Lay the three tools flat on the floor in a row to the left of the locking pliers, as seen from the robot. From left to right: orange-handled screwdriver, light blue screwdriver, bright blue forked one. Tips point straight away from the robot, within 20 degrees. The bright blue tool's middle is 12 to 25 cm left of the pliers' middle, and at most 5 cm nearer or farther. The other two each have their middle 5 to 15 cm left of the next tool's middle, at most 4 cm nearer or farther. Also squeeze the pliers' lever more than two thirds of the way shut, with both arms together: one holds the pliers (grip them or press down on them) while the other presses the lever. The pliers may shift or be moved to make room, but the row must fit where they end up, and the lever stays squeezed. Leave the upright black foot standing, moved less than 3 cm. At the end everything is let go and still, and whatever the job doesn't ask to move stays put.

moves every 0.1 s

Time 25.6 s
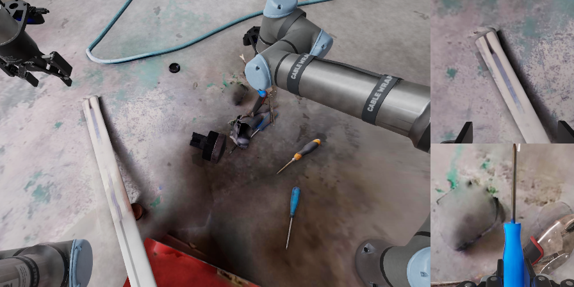C567 R538674381500600500594500534024 L392630347500600500600500500088

R404512450500536500490
R411520448500532499490
R430532457500523499490
R447541467500516500490
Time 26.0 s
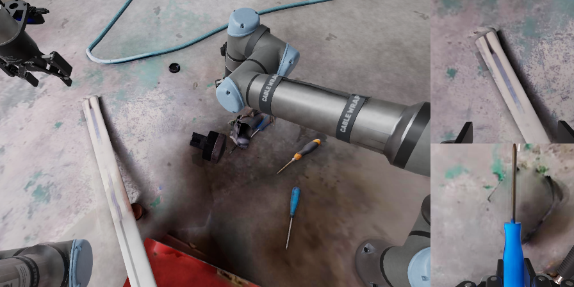C567 R516678370500600500600500507024 L392630347500600500600500500088

R466541479500509500490
R481539487500505500490
R491534493
R496529496
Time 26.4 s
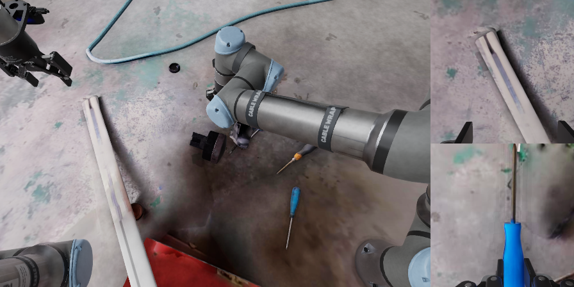C567 R510687366500600500600500501024 L392630347500600500600500500088

R499521498499500500518
R500515499499500500518
R500510499499500500518
R501506499500500499518
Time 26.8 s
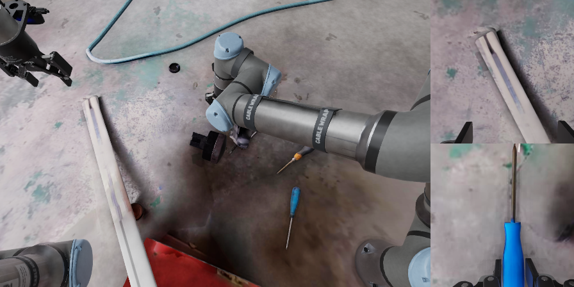C567 R509690366500600500600500501035 L392630347500600500600500500088

R501505500500500499513
R501504500
R501503500
R501503500
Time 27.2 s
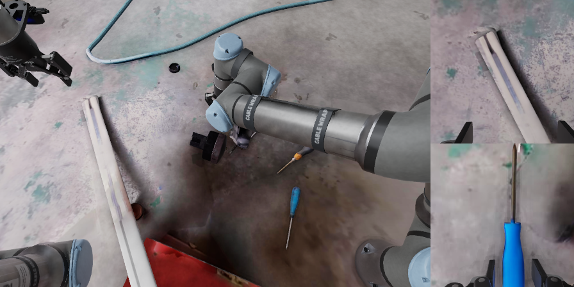C567 R509691366500600500600500501042 L392630347500600500600500500088

R501502500
R501502500
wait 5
R500491500
R500483500
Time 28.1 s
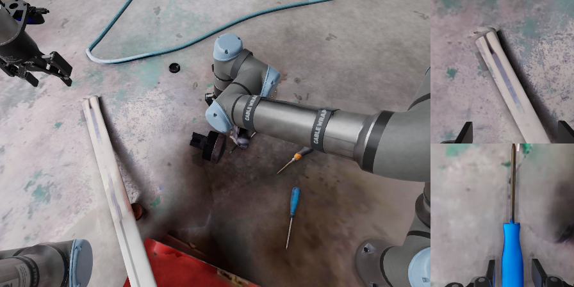C567 R510691366501600500600499501042 L392630347500600500600500500088

R503465498
R505448498
R525438489500502501500
R544434481500504501500
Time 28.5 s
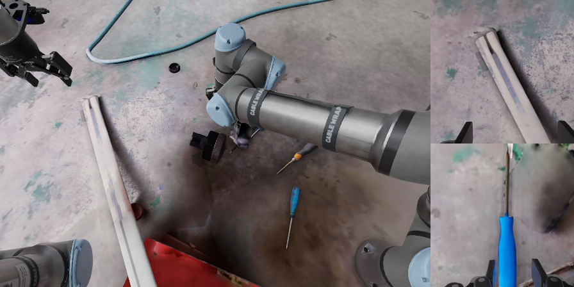C567 R512681365501600500600499501042 L392630347500600500600500500088

R566445471500506501500
R583458463500507500500
R593473457500508500500
R599484453500509500500
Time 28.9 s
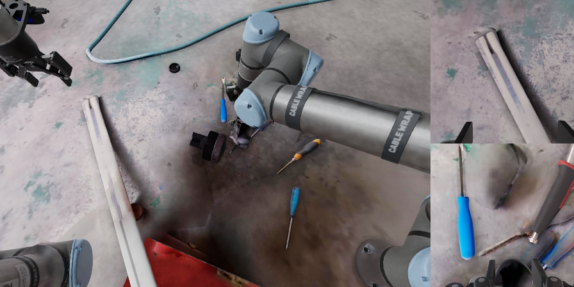C567 R530670357501600500600499495042 L392630347500600500600500500088

R597491445500510500500
R594495437500510500500
R583498425500510500518
R574499415500510501518
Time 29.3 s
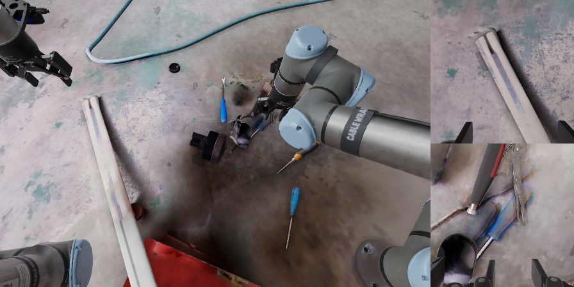C567 R552668342501600499599499487042 L392630347500600500600500500088

R558500405501510501518
R544500398501510501518
R530502392500510500506
R520503389500509500500
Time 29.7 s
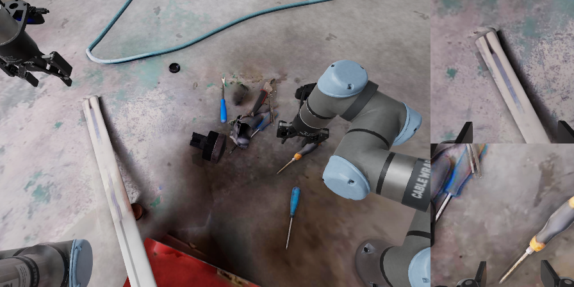C567 R563668318500600500598500479060 L392630347500600500600500500088

R513508389500508500500
R509513389500507500500
R507526405500505500500
R506537420500504500500
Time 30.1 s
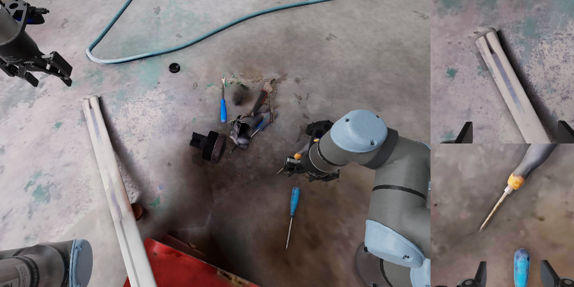C567 R566671292500600500596500473060 L392630347500600500600500500088

R505539446
R503537467
R502528482
R501521492
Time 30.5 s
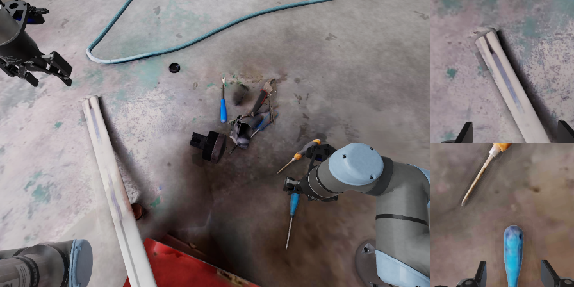C567 R566679282500600500596500471060 L392630347500600500600500500088

R501513496
R501508498
R500504499
R500502499
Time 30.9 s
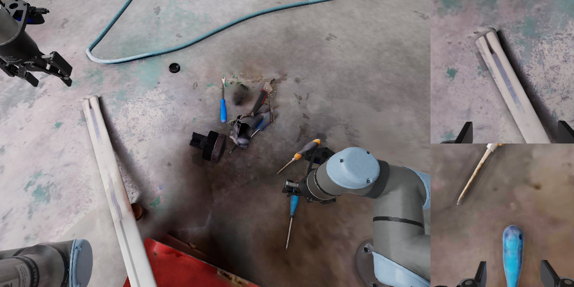C567 R566682281500600500596500471060 L392630347500600500600500500088

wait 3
R501504499
R502507499
R502510499
R502513500
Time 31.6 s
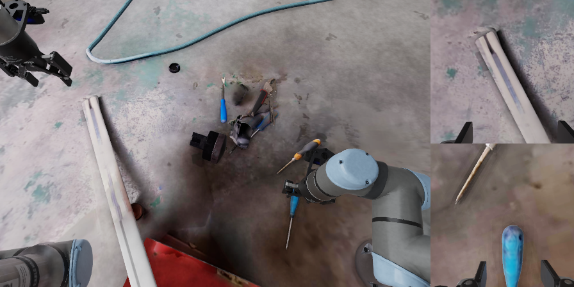C567 R567683281500600500596500471060 L392630347500600500600500500088

R502513500
R501513500
R501513500
R501512500
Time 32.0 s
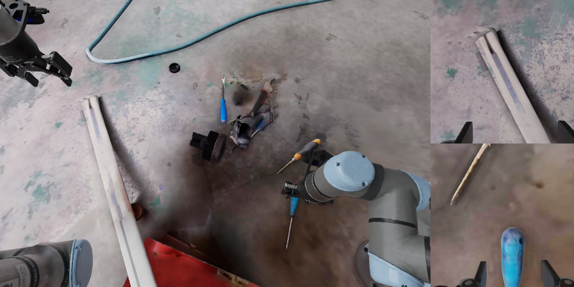C567 R567686281500600500596500471060 L392630347500600500600500500088

R501511500
R501510500
R500509500
R500509500
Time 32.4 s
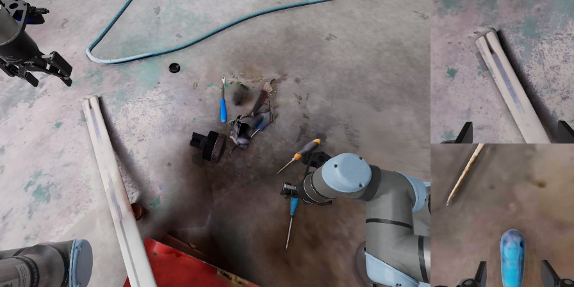C567 R567689281500600500596500471060 L392630347500600500600500500088

R500508500
R500508500
R500506500500500500460
R500505500500500500460
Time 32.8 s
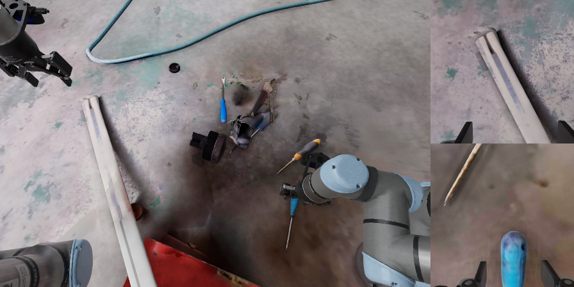C567 R567691281500600500596500471060 L392630347500600500600500500088

R501503500500500500460
R501502500
R501501500500500500460
R500501500500500500468
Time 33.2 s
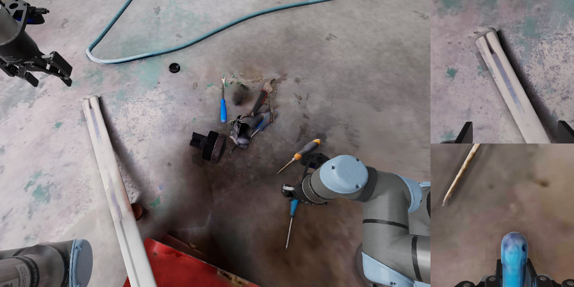C567 R567691281500600500596500471026 L392630347500600500600500500088

R500500500500500500475
R500500500500500500475
R500496500500500500475
R500491500
R500482500
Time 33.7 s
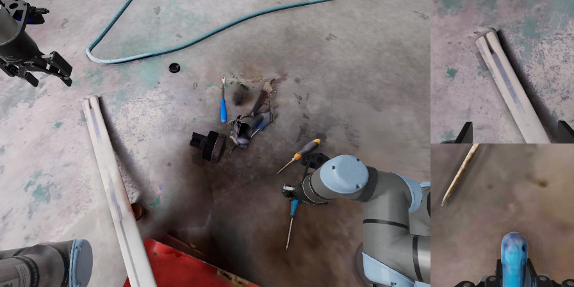C567 R567691281500600500596500471026 L392630347500600500600500500088

R499473500
R499470500
R499469500
R499474500
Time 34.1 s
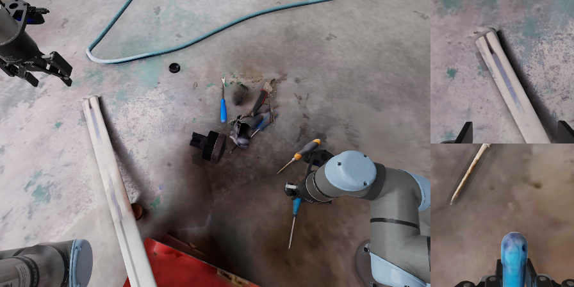C567 R567684281500600500596500471025 L392630347500600500600500500088

R500479500
R500486500
R500491500
R499495500
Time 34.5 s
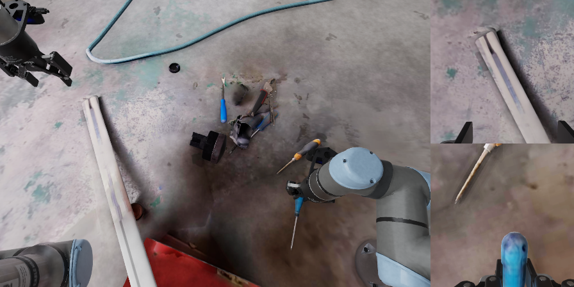C567 R567680281500600500596500471025 L392630347500600500600500500088

R499497500
R499498500
hold
hold
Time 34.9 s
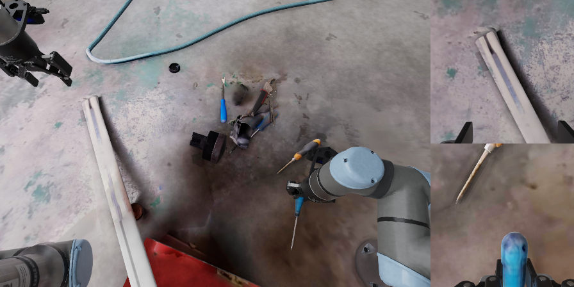C567 R567680281500600500596500471025 L392630347500600500600500500088

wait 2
R493497502500503500490
R487493504500505500490
R475486508500510500490
R465480511500515500490
R451473516500523500490
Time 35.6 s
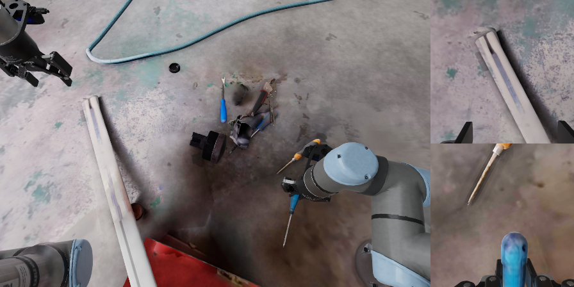C567 R562677282500600500593500464025 L392630347500600500600500500088

R439468519500530500490
R426465524500539500490
R416464527500547500490
R409468529500554500490
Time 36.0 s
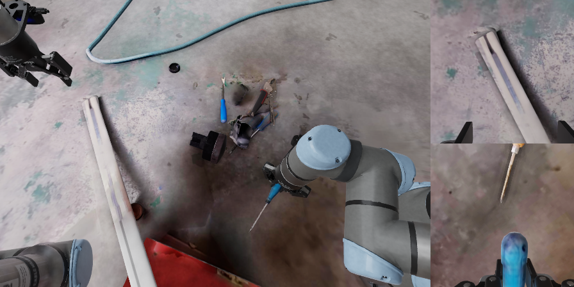C567 R545668288500600500578500438025 L392630347500600500600500500088

R405472530500560500490
R404480531500563500490
R404486531500565500490
R407492534500566500490
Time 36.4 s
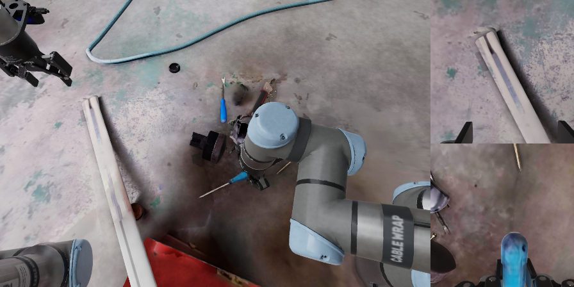C567 R522662295500600500537500407025 L392630347500600500600500500088

R409496536500567500490
R417499546500567500490
R424501555500567500490
R437502568500567500490
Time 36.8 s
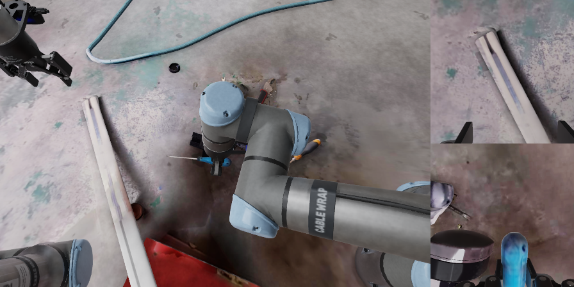C567 R501661305500600500482500402025 L392630347500600500600500500088

R448502578500567500490
R463502589499567500490
R475502597499567500490
R486506603499565500490
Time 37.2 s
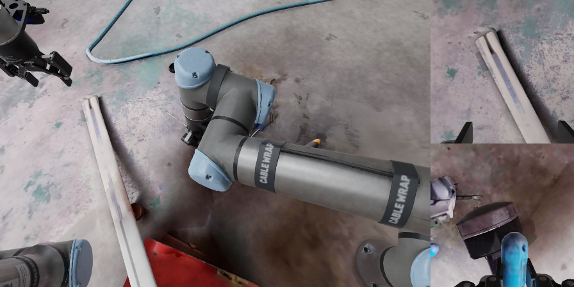C567 R490661325500600500432500426025 L392630347500600500600500500088

R493509606499564500490
R498521604500559499490
R501533600500556499490
R502548583500548499490
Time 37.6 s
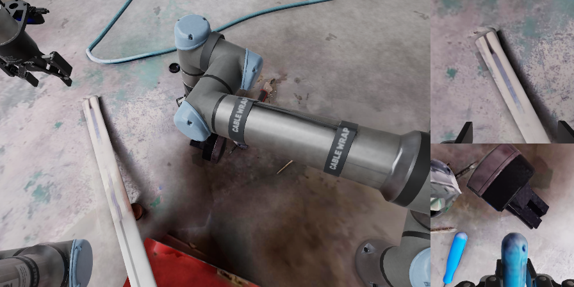C567 R489665350500600500405500469025 L392630347500600500600500500088

R503561566500541500490
R502564544500529500490
R501564528500518500490
R501554515500510500490
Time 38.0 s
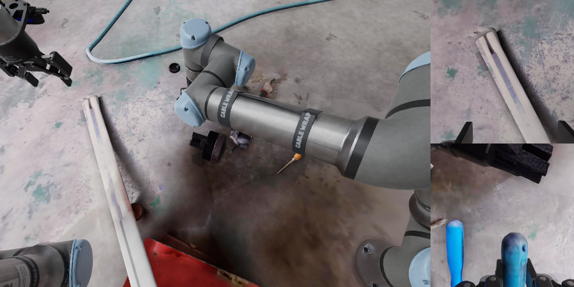C567 R489679363500600500400500496025 L392630347500600500600500500088

R501544508500505500490
R502536503
R502529502
R502521501500501500518
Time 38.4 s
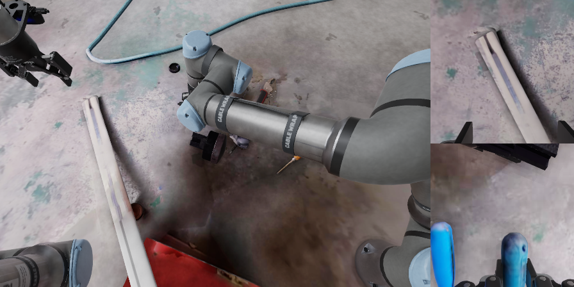C567 R489688364500600500400500499025 L392630347500600500600500500088

R501515500500500500518
R501510500500500500518
R501507500500500500518
R501505500499500499513
